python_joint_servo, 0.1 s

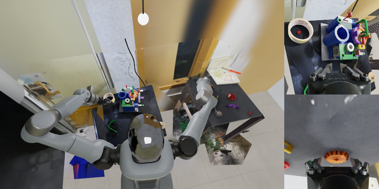R joints -156 -55 50 35 -4 9 -31, 653 -726 -4, 34 -61 -72, 83 55 -7, 82. L joints 85 46 -25 -109 -150 41 13, 436 231 195, 23 -50 -84, -10 -87 49, 24. Camera -173 16 1247, 54 -3 -84, -8 -100 -2
right.servo_j([-2.731, -0.960, 0.871, 0.611, -0.064, 0.154, -0.537])
right.gripper.move(0.082)
left.servo_j([1.482, 0.803, -0.438, -1.907, -2.617, 0.707, 0.227])
left.gripper.move(0.024)

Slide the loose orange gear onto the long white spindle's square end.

right.servo_j([-2.746, -0.965, 0.875, 0.592, -0.061, 0.162, -0.529])
left.gripper.move(0.025)
